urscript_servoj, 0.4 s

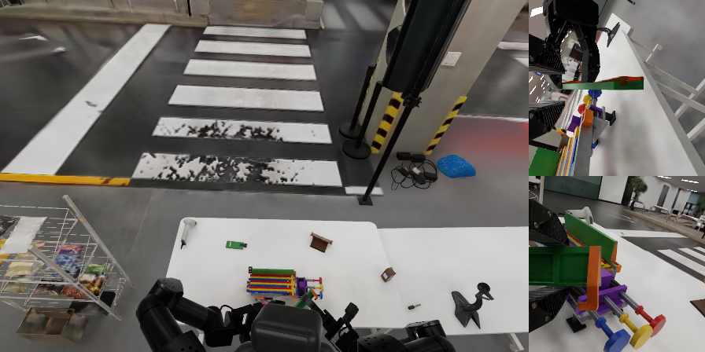R joints -43 -65 118 -120 -129 -49 18, 341 -169 116, 78 49 -39, -15 -47 -87, 45. L joints -71 40 -136 -111 -102 29 -13, 300 -63 144, 33 -85 -41, 78 49 -40, 32. Camera -95 78 1398, 69 -4 -72, -2 -100 3
servoj([-0.7523, -1.1376, 2.0576, -2.0889, -2.2452, -0.8533, 0.3134]) # right
rq_move(141) # right
servoj([-1.2335, 0.7039, -2.3663, -1.9368, -1.7798, 0.5068, -0.2324]) # left
rq_move(175) # left

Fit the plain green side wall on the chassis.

servoj([-0.7494, -1.1341, 2.0546, -2.0877, -2.2452, -0.8552, 0.3134]) # right
rq_move(255) # right
servoj([-1.1957, 0.6468, -2.3426, -1.8771, -1.7690, 0.5222, -0.2341]) # left
rq_move(176) # left
